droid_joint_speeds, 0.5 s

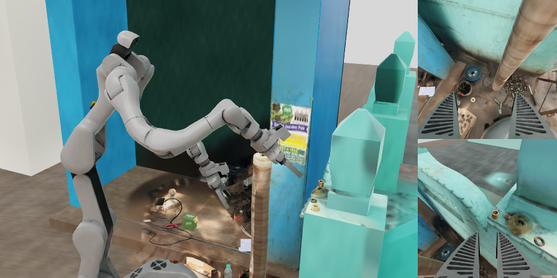R joints -13 -38 -17 -98 58 -74 -12, 738 -226 1161, 68 22 -70, 30 -95 0, 37. L joints 68 0 0 -103 0 55 -1, 442 235 772, 49 0 -87, 0 -100 -1, 119. Base. Camera 538 -1852 1885, -9 94 -34, 100 9 0

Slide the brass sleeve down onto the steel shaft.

[0.35, -0.03, -0.38, 0.43, -0.07, 0.21, 0.21, 0.70, 0.00, 0.00, 0.00, 0.00, 0.00, 0.00, 0.00, 0.01, 0.000, 0.000, 0.002]
